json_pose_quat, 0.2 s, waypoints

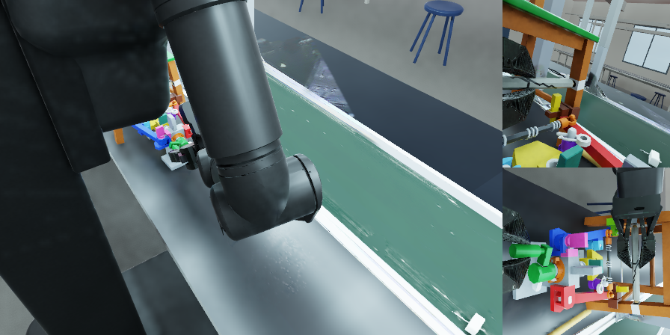R 106 160 86, -5 85 -52, 100 6 0, 17. L 121 408 145, 83 52 -17, 2 -34 -94, 16. Camera -169 -601 717, 42 62 -66, 83 -56 0
{"right": {"position": [0.106, 0.160, 0.086], "rotation": [0.358, -0.599, -0.633, -0.336], "gripper": 0.017}, "left": {"position": [0.121, 0.408, 0.145], "rotation": [0.510, -0.718, 0.266, -0.392], "gripper": 0.016}}

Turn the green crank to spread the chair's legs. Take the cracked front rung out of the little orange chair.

{"right": {"position": [0.114, 0.163, 0.097], "rotation": [0.365, -0.593, -0.629, -0.345], "gripper": 0.000}, "left": {"rotation": [0.507, -0.718, 0.266, -0.396], "gripper": 0.000}}
